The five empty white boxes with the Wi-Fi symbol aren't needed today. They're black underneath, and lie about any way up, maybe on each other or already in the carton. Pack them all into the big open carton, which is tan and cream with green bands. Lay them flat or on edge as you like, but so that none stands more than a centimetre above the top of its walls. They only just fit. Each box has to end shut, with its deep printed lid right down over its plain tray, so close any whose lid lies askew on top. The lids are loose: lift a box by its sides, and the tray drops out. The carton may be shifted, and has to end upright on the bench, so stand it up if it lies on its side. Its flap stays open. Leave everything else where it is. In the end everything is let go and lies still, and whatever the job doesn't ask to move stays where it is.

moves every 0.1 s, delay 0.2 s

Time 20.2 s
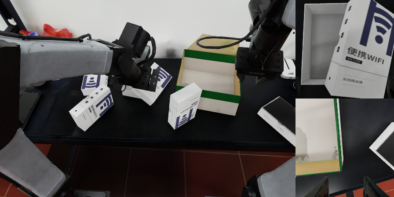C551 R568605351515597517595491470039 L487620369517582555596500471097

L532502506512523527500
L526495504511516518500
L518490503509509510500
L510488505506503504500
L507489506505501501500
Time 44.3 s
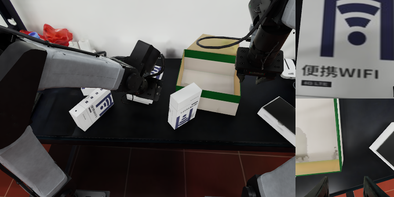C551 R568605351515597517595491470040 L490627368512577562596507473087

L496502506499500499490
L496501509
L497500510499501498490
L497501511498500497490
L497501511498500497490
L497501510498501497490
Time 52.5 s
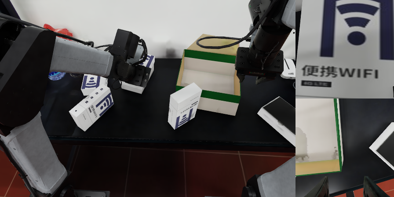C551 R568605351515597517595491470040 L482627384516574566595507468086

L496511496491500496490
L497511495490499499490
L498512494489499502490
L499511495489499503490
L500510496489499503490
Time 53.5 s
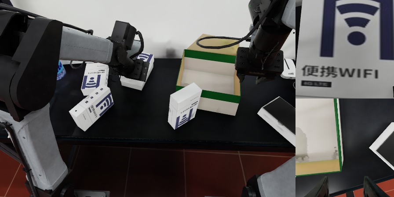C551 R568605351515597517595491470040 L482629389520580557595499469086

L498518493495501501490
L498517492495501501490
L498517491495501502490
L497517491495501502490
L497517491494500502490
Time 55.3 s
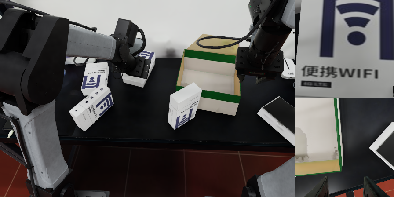C551 R568605351515597517595491470040 L483629393520580557595498468086

L494526480492500503490
L494527479493500502490
L494527479492500503490
L494526479492500503490
L494526479491500503514
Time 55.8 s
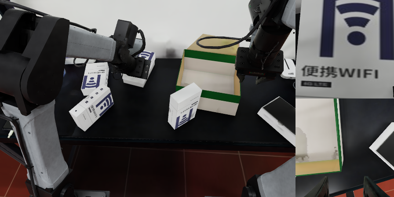C551 R568605351515597517595491470040 L483629393521579558595498468086

L494526479491500503513
L493526479491500503512
L496515486494500502500
L499502493
L500499495
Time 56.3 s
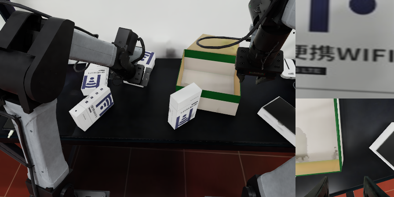C551 R568605351515597517595491470040 L482636389519583553595499468098

L500489495
L499479495
L500467495
L501455498
L501452500
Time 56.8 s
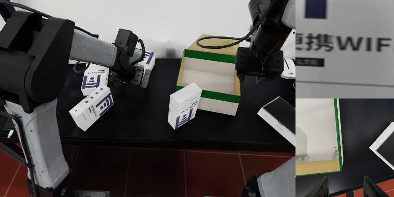C551 R568605351515597517595491470040 L481637388518584551595499468098

L501457499
L500471496
L500481495
L500484495
L501482498
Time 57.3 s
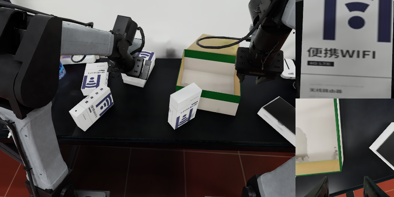C551 R568605351515597517595491470040 L481628388518584551595499468098

L501482499
L501481500503500499500
L501481500503500499500
L501481500503500499500
L502481500503500498500
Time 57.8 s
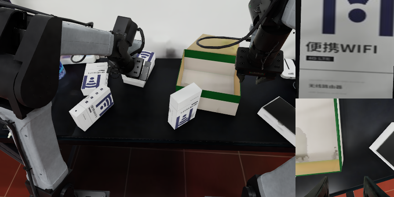C551 R568605351515597517595491470040 L481628387517585549595499468098

L502481500503500498500
L502481501504500498500
L502481501504500498500
L502481501504500498500
L502481501504500498500
L502481501504500498500
L502483501503500499500
L501488500
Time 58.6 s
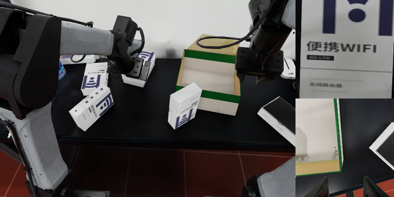C551 R568605351515597517595491470040 L481627387518585549595499468098

L501495500
hold
hold
hold
hold
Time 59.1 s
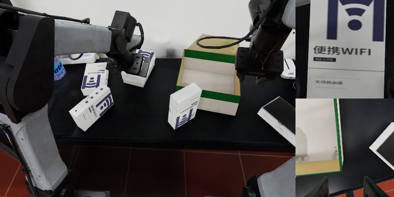C551 R568605351515597517595491470040 L481623388518584552595499468098

L504507510502501499500
L507515521504501498500
L508515524501503500460
L508514523496504502460
L508505524495505503461
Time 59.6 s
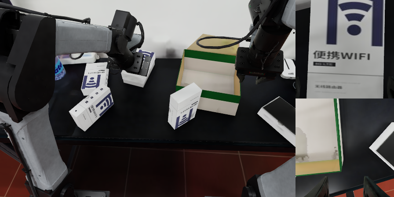C551 R568605351515597517595491470040 L482624390519583553595498468091

L507501524494504503460
L508496527496504502460
L508496528498503501490
L507506524500503500490
L506515521502502500490
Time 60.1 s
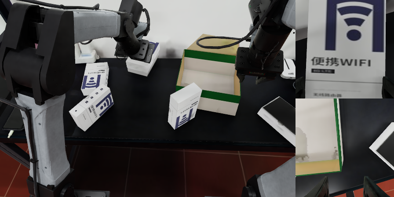C551 R568605351515597517595491470040 L487619403521583552593499464086

L504526516503502499490
L502531514504501499490
L500528511505501499490
L499526510505500499490
L498524508505500499490
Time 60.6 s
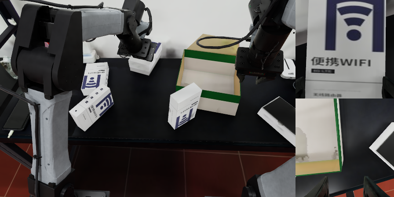C551 R568605351515597517595491470040 L489623404522584550593498463086

L497526507504500500490
L496531505503500500490
L496536503
L495538501
L495541500499500502490
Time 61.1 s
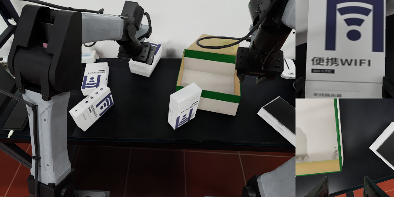C551 R568605351515597517595491470040 L489624404523582552593498462086

L494541499497499502490
L494541499496499503490
L495541499496500503490
L495541499496500502490
L491528486494500503490
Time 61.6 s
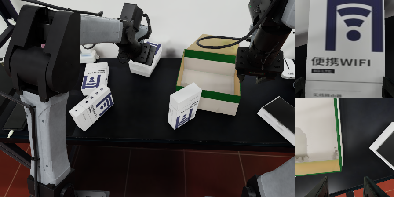C551 R568605351515597517595491470040 L489624404524580555592498462086

L486515474492500504490
L483503467492499504490
L481492461491499504490
L485482471495499502490
L492475486500498500490
L495482495
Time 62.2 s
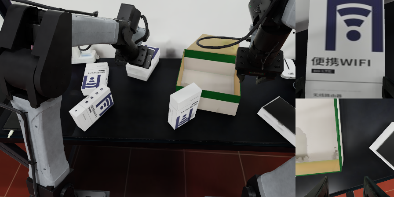C551 R568605351515597517595491470040 L486623398523582552592498462086

L496493498
L497498500
L497499501
L497498502
L498498502
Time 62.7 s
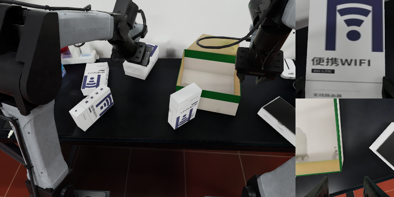C551 R568605351515597517595491470040 L485617394523583551593498462086

L498498502
L498498502
L498498502
L498498502
L498498502
L498498502
L498498502
L498498502
L499498502
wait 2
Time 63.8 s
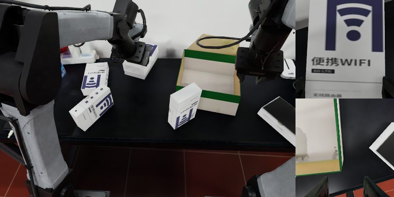C551 R568605351515597517595491470040 L484617394522583552593498463086

hold
L501501502503500499490
L503502503506500498490
L502506497505500498490
L502509493504500498490
L503510488
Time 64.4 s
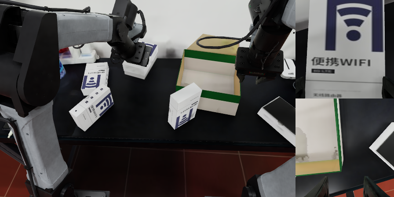C551 R568605351515597517595491470040 L484618394523581554593498464086

L503509485
L503507483
L505505482501501500490
L506502485
L505502488
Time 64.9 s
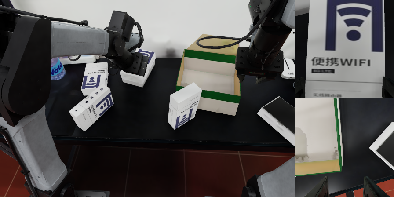C551 R568605351515597517595491470040 L482622388522580555594498465086

L504502492
L504503495
L506502498499501500514
L506502498499501500514
L506502498499501500512
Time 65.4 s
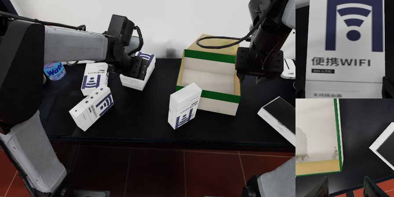C551 R568605351515597517595491470040 L482622384522580556594498465086

L506503498
L506503498
L506503498
L505495496495502502500
L505486494492503504500
L508490502487504505500
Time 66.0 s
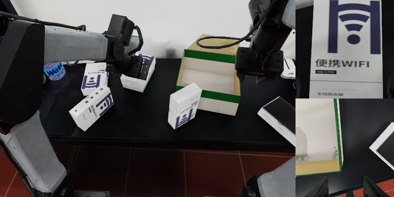C551 R568605351515597517595491470040 L482622385522580556594498465098

L510502508482505507500
L512519514478506509460
L511531514474506510460
L510530514477506509466
L511523516482505506487
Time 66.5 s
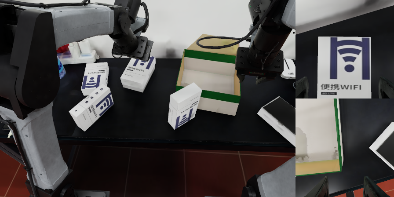C551 R568605351515597517595491470040 L487612395521583551593499464069

L509525512489504503493
L508530510494504501500
L504540499493503501500
L503544495494503501500
L502543492494503501500
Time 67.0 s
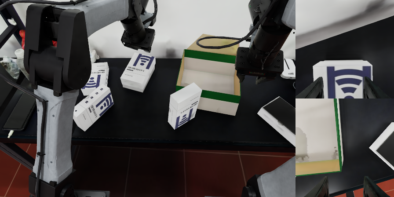C551 R568605351515597517595491470040 L491615405519588544592499462045

L500540491494503501500
L501532494496503500500
L502529495497503500500
L500534490495503501500
L498539487493503502500
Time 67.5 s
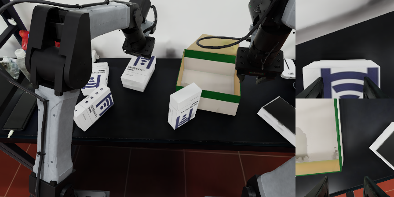C551 R568605351515597517595491470040 L491622405519588544592499461045

L497542485492502502500
L496544483490502503500
L496544482488502504500
L495544481487502504500
L495544481487502505500
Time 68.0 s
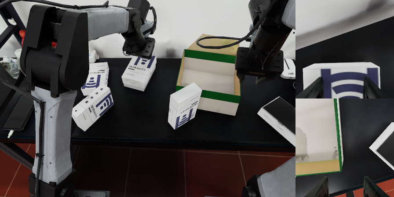C551 R568605351515597517595491470040 L492622406522585549592499461045

L495544481487502505500
L490531468484502506500
L484518456481502507500
L481503449481502506500
L480487447483502506500
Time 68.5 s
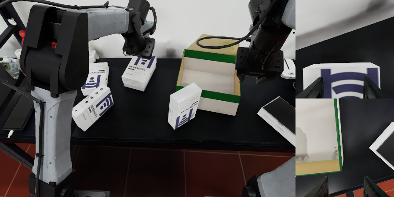C551 R568605351515597517595491470040 L492622405521585549592499461045

L483479462489502503500
L486477476495501502500
L489491485495501501500
L492503488494501502500
L494509490493501502500
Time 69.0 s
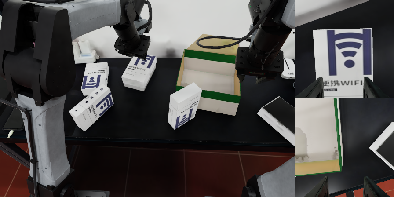C551 R568605351515597517595491470040 L487613395518589541592499462045

L496509491494502502500
L497509492495502501500
L497508493495502501500
L497508493495502501500
L497508493495502501500
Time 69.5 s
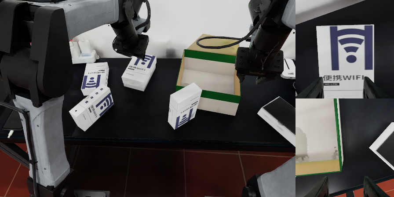C551 R568605351515597517595491470040 L486613394518590540592499462045

L497508493495502501500
L497508493495501501500
L498507494495501501500
L499506495496501500500
L500506497
L501505498
L501505498
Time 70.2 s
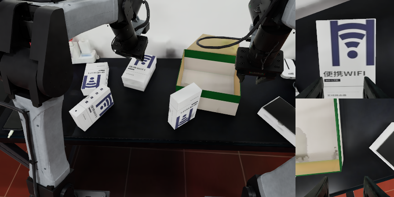C551 R568605351515597517595491470040 L485614392517591538592499461045

L501505498
L501505498
L501505498
L501505498
L501504499
L500504500
L500504500
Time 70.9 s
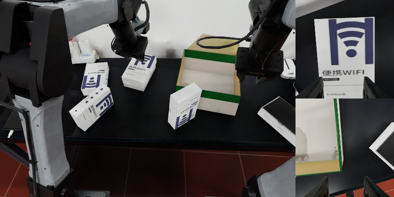C551 R568605351515597517595491470040 L485614392518591537592498461045

L500504501
L500504501
L500504501
L502508506494499503500
L504512511489498505500
L506518515484497507500
L504525509479496509500
L499527496482497508500
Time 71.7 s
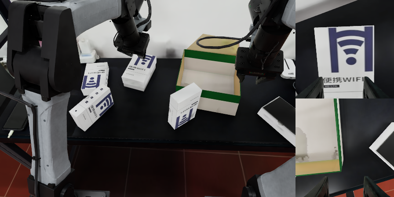C551 R568605351515597517595491470040 L487614396517593534592497461045

L496525486486497506500
L492522478489498505500
L495518485492498504500
L496519488494499503500
L497520489494499503500
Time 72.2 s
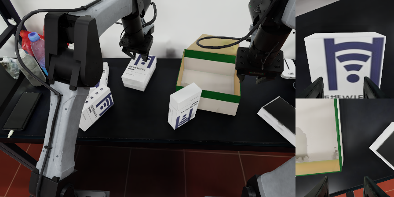C551 R568605351515597517595491470040 L488621399512597520593497463045

L496524487492499504500
L497523488493499504500
L495529485490499505500
L494534483489499506500
L493540480487499506500
L492545477485499507500
L491551474483499508500
L490556471481499509500
L488561467479499509500
L487566464477499510500
L486571460475499511500
L485575457473499512500
L483579453471499512500
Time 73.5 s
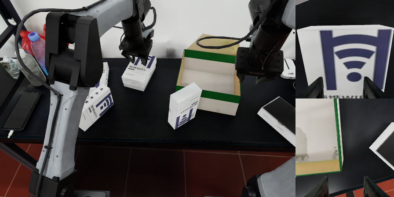C551 R568605351515597517595491470040 L487624397510598517593497463045

L482583450469499513500
L482583449469499513500
L482582449469499513500
L481578449470499513500
L500500500500500500500
L500500500
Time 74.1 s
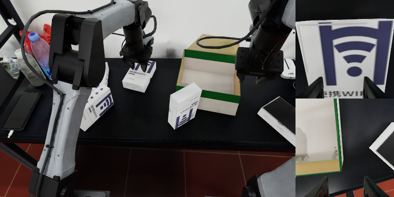C551 R568605351515597517595491470040 L486630395508599512593497463045

L500501499
L500502498
L499502497
L499502497
L499502497
L499502497
L499502497
L499502497
L499502497
L499502498
L500501500
L500500501500500500500
hold
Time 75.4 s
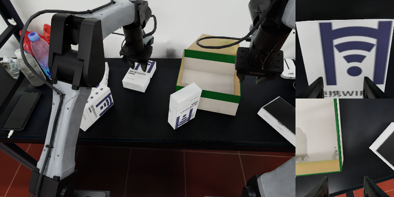C551 R568605351515597517595491470040 L486630396508599512593497463045

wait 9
R492489491495487493500 L500486501501501498500
R485479482491474487500 L499473500502502496500
R470470480489462483530 L493463490505504492500
R462465481490457482530 L488456479507507488500
R457468481492456483517 L478450466511508486525
R456473481492456484500 L475444465516509484525
R455480480492456484500 L471450461519510485513
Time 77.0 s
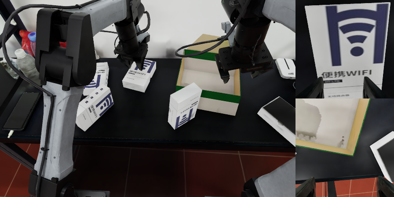C551 R556598348522596517597476508069 L482624391515598512591491461051

R454484481492456484500 L469459458519511486500
R454491481491456483500 L466470451520513487500
R455497482490457482500 L464475448522514488500
R458505482490458480500 L464482446526515490500
R459509482490457478500 L465486448529516492500
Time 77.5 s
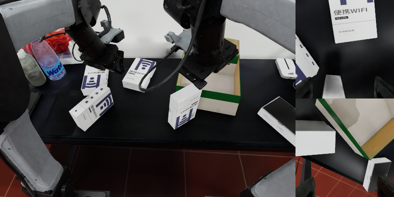C551 R533591342525593525570464562070 L465609370532591526586484452070

R463513483490457476500 L470497456530515495500
R465515485491458475500 L474505464530514497500
R473519489492460472500 L484511475523510499500
R478521493492461471500 L491513483516506499500
R487526499492463467500 L500505495511506500500
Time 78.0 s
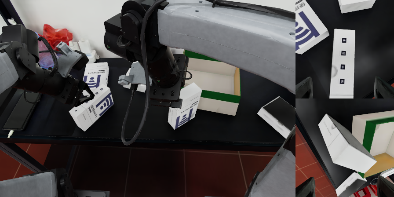C551 R513596334532589531515463592070 L447609347540578548582492443070

R493531503491463464500 L504500500508505499500
R502535508490467462500 L505496503506504499500
R508537511489470462500 L505497502505503499500
R513531510491478469500 L505498501504502499500
R514524507492485475500 L504498501504502499500
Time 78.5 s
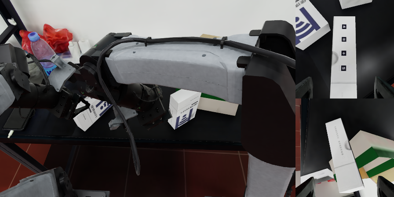C551 R506608333548578539462479590070 L445611344542574552580497440070

R511513504495491484500 L504498501504502499500
R508506502497494489500 L505498500503502499500
R508503501498496492500 L505498500503502499500
R508502500498497493500 L505498500503502499500
R507502499498498493500 L505498500503502499500
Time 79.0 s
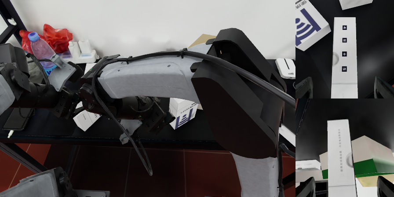C551 R508616335557570542446493584070 L445611344542574553580498440070

R508502499498498493500 L505498500503502499500
R508501498498499493500 L505498500503502499500
R508502498498499493500 L504499500503502499500
R508502498498499493500 L503500500
R508502498498499493500
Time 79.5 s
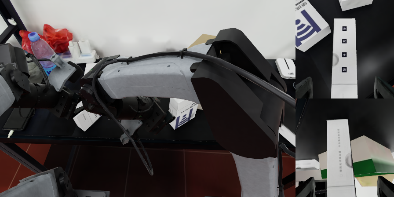C551 R508616335557570543445493584070 L445611344542573553579499439070

R508502498498499493500
R508502498498499493500
R507501498497499494500
R507501498497499495500
R505499498498499496500
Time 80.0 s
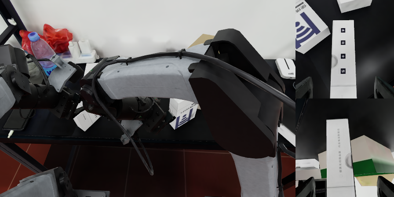C551 R508616336558569543445494583070 L446611344543572554579499439070

R505499498498499497500
R504499498499499497500
R504499498499500497500
R504499499
R503499499
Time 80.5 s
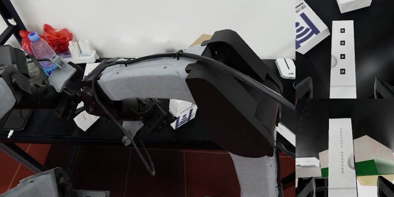C551 R509616335559568543445496583070 L446611344543572554579499438070

R503499499
R503499499
R503498499
R503498499
R503498499
R510498505499500500500
R518498511500499501500
R523501514500499501500
R523499516501500502500
R513497513502499504500
R507497509502499504500
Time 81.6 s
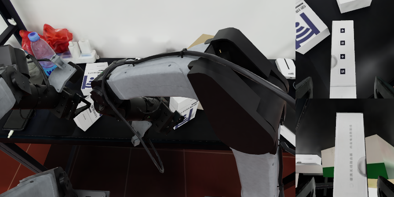C551 R515619337563567540445502583070 L446611344543572554579499438070

R502496505502499504500
R499494504503500504500
R499493503503500504460
R499493503503500504460
R499493503503500504460
